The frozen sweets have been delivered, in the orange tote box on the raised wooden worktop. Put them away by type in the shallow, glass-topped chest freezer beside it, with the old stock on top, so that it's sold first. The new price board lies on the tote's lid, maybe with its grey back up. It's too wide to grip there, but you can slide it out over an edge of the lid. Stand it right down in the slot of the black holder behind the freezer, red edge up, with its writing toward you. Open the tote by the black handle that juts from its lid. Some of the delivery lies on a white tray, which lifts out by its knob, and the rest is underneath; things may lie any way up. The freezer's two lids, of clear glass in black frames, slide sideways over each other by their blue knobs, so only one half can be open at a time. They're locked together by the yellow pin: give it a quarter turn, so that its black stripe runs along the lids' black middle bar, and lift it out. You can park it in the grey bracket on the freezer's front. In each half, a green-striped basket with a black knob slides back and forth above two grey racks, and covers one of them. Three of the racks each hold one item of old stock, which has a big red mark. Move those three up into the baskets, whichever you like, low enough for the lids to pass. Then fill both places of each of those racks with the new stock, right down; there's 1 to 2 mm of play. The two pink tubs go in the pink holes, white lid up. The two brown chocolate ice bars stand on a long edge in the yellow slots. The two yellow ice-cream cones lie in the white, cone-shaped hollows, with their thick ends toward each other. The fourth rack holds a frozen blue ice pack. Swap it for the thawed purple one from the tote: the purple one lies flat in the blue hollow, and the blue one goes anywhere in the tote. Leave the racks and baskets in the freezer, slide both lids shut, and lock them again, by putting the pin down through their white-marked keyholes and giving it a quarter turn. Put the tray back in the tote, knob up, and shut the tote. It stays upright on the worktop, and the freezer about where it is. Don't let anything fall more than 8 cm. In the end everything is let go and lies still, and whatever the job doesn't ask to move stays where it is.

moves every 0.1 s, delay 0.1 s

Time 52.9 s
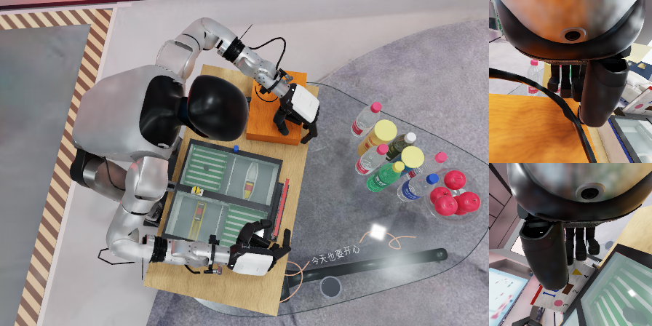C574 R525786285550535579586490450039e430752272 L539799359469575442412501548042e477741410

R497485487500499499505 L470492517504510497500
R500486490501499499505 L482492509502507497500
R500485490501499498505 L484492509502507497500
R499485489501499498505 L478495516503507497500
R498483484501500498505 L470496522505509497500
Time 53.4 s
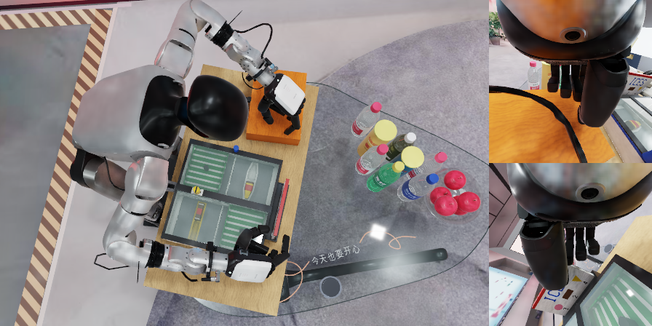C574 R523782280549536579587490451039e429749271 L527797367464580451419499558042e470732416

R497488482499502496505 L471494521505511495494
R497491480497505493505 L474491521505513492494
R498495484497505492505 L481493517504511493500
R488507493491505493505 L485494516504513491500
R478517500487506493505 L487494516504515490500
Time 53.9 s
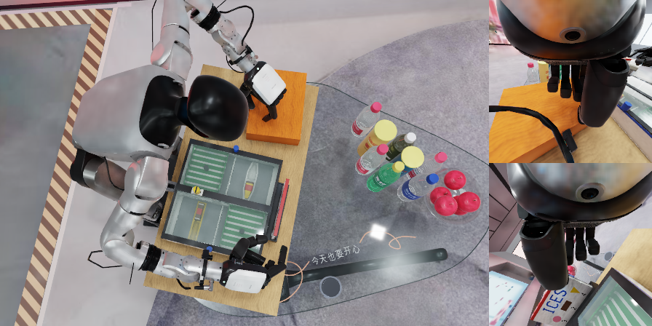C574 R521781272557535574582482445039e427749273 L515795375464586464431501572038e463721419

R482512506489503494505 L489498515504511493500
R480514510489501497505 L492499513503509494500
R475514513488501499505 L493499512502508494500
R470518515487501500505 L490501515503508494500
R483508514492499499505 L490500516503511492500
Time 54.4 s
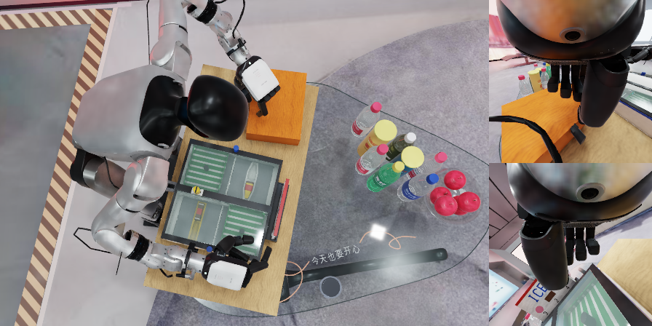C574 R509789275563547562578469445039e421751279 L511793379469592475446505584038e461719420

R494501510497498499505 L491500517503513490500
R499499506500499499505 L491500517504515489500
R499499505501499499505 L491500517504514489500
R499500504501499500505 L491500517504515489500
R499500504501499500505 L492500517503515489500
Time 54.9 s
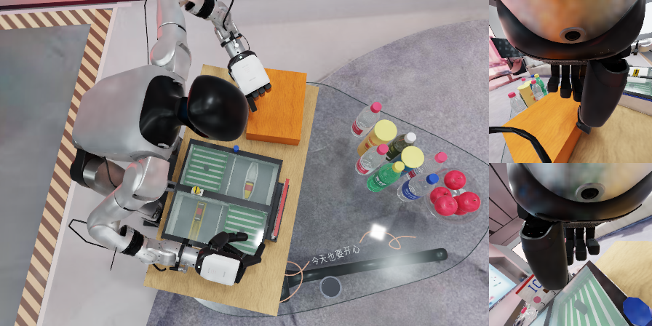C574 R508789277563548561578466447039e418750282 L508791382482597485471509595038e460718420

R500500502501500500505 L492501517504515489500
R500500501501500500505 L493501517503514489500
R500500501501500500505 L493504517504514489500
R500500500501500500505 L492506516503514489500
R500500500500500500505 L491515512503509494500
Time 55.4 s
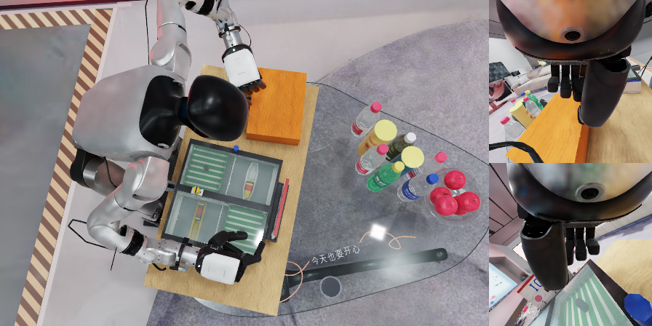C574 R508789277562548562578467447039e418750282 L506790386499600492499508600038e460720420

R500500500500500500505 L492519509502503498500
R500500500500500500505 L491521507
R500500500500500500505 L490519507501498503500
R500500500500500500505 L490517507500498504500
R500500500500500500505 L491515507500498504500
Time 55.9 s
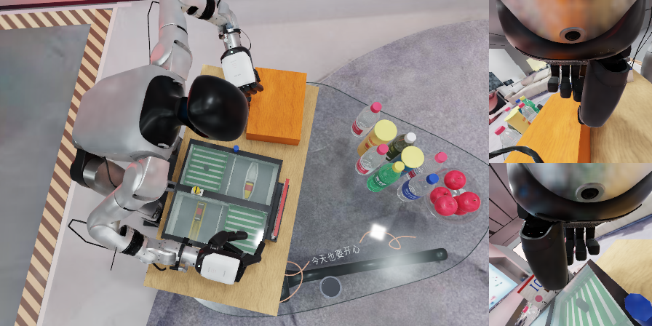C574 R508789277562548562578467447039e418750282 L506796387503600493505507600038e461724419

R500500500500500500505 L491515506501497503500
R500500500500500500505 L490515506501497503500
R500500500500500500505 L492514505501497503500e503503499
R500500500500500500505 L493511506501498503500e504500500
R500500500500500500505 L492507506500497503500
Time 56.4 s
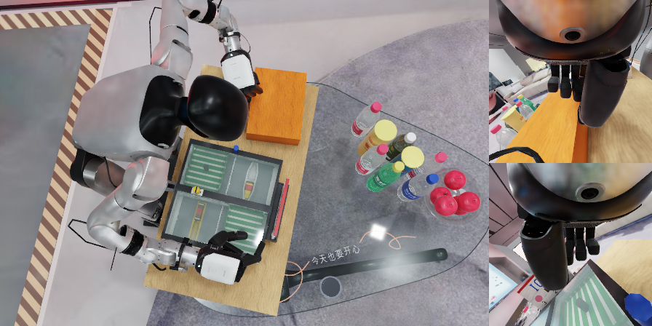C574 R508789277562548562578467447039e418750282 L505799387503600493506507600038e462727419

R500500500500500500505 L493505506500497503500
R500500500500500500505 L494504505500497502500
R500500500500500500505 L493504506500497503500
R500500500500500500505 L494504505500497503500
R500500500500500500505 L495503504500498502500
